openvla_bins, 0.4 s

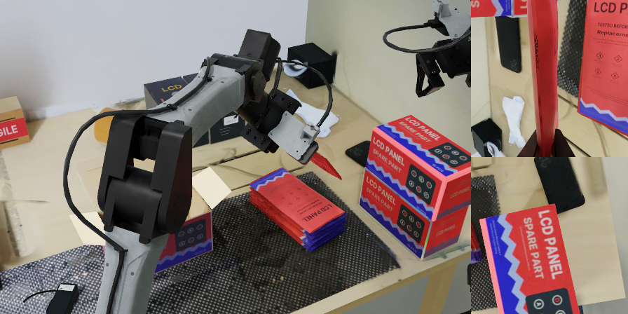R 361 -124 968, -14 46 88, 95 -19 25, 98. L 101 -33 1020, 52 37 77, -59 81 1, 7. Camera 779, 0 -81 -59

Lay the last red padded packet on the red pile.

128 128 128 128 128 128 255 129 167 153 126 129 131 5
